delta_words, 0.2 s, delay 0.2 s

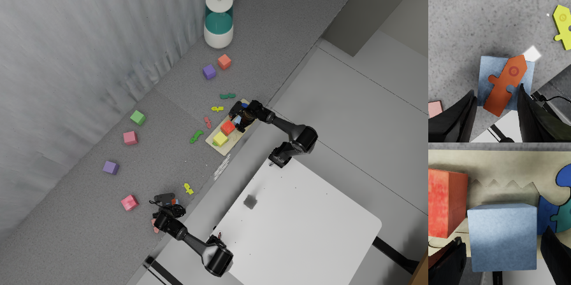R 154 1321 483, -13 99 10, 61 0 79, 79. L -204 1295 40, -8 97 24, 99 4 15, 43. Camera 1365, 0 96 27, 100 0 0

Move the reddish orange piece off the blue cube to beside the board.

R tipaway 0 close 35 L down 2 tipaway 0 close 30
